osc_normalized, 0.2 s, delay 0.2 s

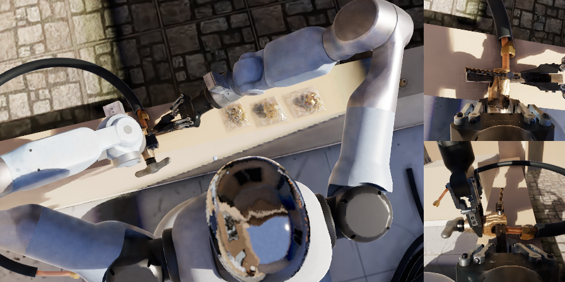R 330 131 36, -15 86 -48, 99 10 -13, 17. L 285 173 32, 8 -11 -99, 13 -99 12, 36. Camera -1 67 1396, 19 -5 -98, -23 -97 0

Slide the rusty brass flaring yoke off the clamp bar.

[0.000, 0.000, 0.000, 0.000, 0.000, 0.000, 1.00, -0.012, 0.123, 0.017, 0.004, -0.002, 0.000, 1.00]
